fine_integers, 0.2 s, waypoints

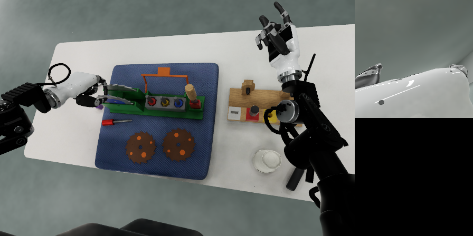R 620 -209 290, 57 47 68, 82 -31 -48, 96, tips -34 81 226, -22 195 195, -40 120 159, -60 125 150, -80 130 142. L 408 234 189, 0 -49 -87, 100 0 -1, 3, tips 36 135 218, 33 155 206, 41 123 159, 61 128 151, 82 135 145. Camera 228 -136 745, 22 23 -95, 14 -97 -20
61979,-20871,28971,-9390,97,-16403,9596,-3359,8132,22576,-2162,19458,19535,-3953,11991,15855,-6008,12493,15003,-8022,12988,14197,40802,23393,18917,19324,19381,-5137,297,3625,13472,21847,3289,15544,20584,4100,12276,15926,6139,12788,15114,8185,13469,14484

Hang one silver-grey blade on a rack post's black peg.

60920,-20472,29129,-9609,-191,-16072,8729,-3388,8430,22600,-2295,19183,19725,-3952,11991,15854,-6008,12493,15003,-8022,12988,14197,40900,23360,20417,19279,19354,-5087,0,3625,13469,21848,3289,15545,20585,4100,12276,15926,6139,12788,15113,8185,13469,14484
